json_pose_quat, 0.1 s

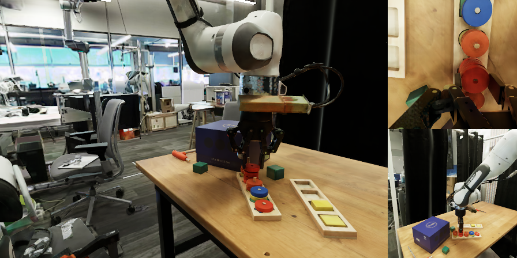R 536 17 62, -4 3 -100, -75 66 5, 36. Camera 73 -311 269, 63 75 -20, 76 -65 -3
{"arm": {"position": [0.536, 0.017, 0.062], "rotation": [0.011, 0.411, -0.911, -0.020], "gripper": 0.036}}

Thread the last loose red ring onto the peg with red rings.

{"arm": {"position": [0.534, 0.017, 0.064], "rotation": [0.011, 0.411, -0.911, -0.021], "gripper": 0.000}}
